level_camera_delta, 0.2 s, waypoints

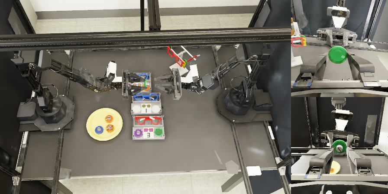R 56 948 652, -97 -24 -4, -4 0 100, 28. L -4 954 646, 100 -1 5, 5 -10 -99, 40. Camera 1175, 0 86 52, 100 0 0

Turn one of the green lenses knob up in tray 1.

R500496496500499501499 L508486504512498477460
